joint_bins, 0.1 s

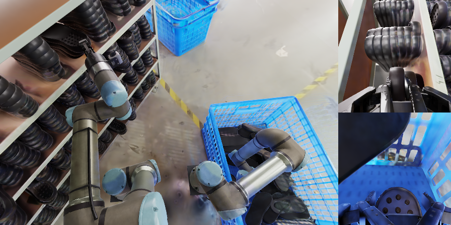R joints -153 -181 -103 161 -54 128, -202 -476 43, -73 13 -68, 5 99 13, 88. L joints -78 -65 -123 4 107 -93, 470 258 971, 88 47 -7, -4 -7 -100, 29. Camera -117 -40 1452, 47 -2 -88, -8 -100 -2

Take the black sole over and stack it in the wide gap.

129 129 126 133 128 129 255 128 128 128 128 128 128 55
